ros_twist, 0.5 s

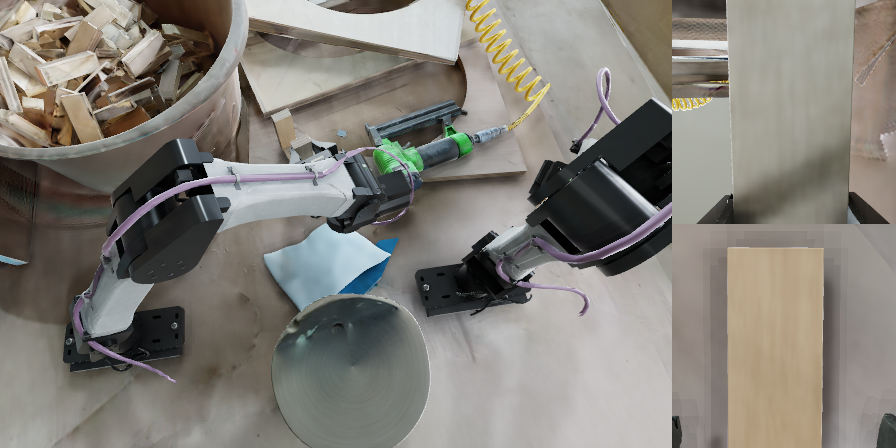R 151 -526 34, 33 -23 -92, -57 -82 0, 69. L 266 -40 123, 89 32 -32, -34 94 -1, 34. Camera -99 -48 697, 35 -5 -94, -15 -99 0

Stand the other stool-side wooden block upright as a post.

right_twist: {linear: {x: 0.000, y: 0.006, z: -0.024}, angular: {x: 0.03, y: 0.01, z: 0.00}}
right_gripper: {position: 0.069}
left_twist: {linear: {x: 0.000, y: 0.001, z: 0.000}, angular: {x: 0.00, y: 0.00, z: 0.00}}
left_gripper: {position: 0.023}
